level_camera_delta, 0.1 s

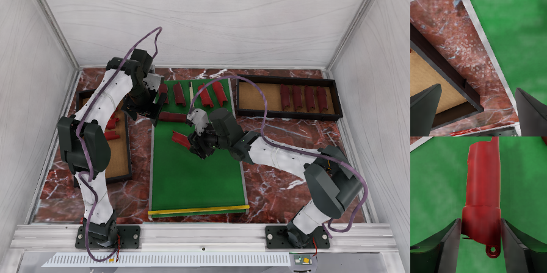R -23 838 465, -72 57 39, 50 3 87, 40. L -195 806 548, 12 98 15, 93 -6 -36, 74. Camera 952, 1 86 51, 100 -1 0

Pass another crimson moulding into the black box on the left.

R474481488507541503476 L531478498504452504499
